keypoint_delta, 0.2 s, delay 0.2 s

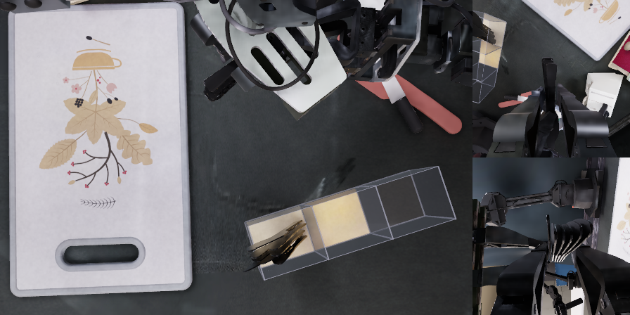R 48 488 145, -99 0 12, 0 100 -1, 21. L 12 467 118, 0 100 0, -62 0 78, 13. Camera 709, 2 100 7, 100 -2 0

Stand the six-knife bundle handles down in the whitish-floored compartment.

R500500500500523500500481500 L501499500497500505505500495
